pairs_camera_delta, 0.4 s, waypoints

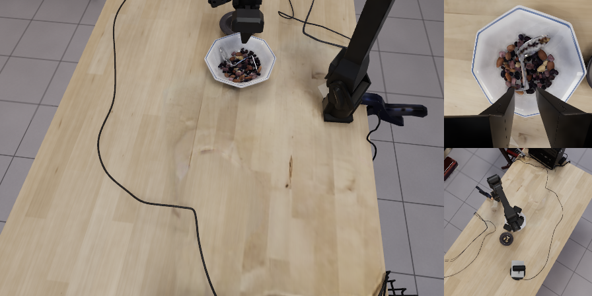R 53 -261 678, -2 61 79, 4 -79 61, 23. Camera 597, 0 -45 -89

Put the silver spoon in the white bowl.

position x=+1 y=-15 z=-32 rotation rx=+12.5 ry=-1.2 rz=+0.7 grip=+1
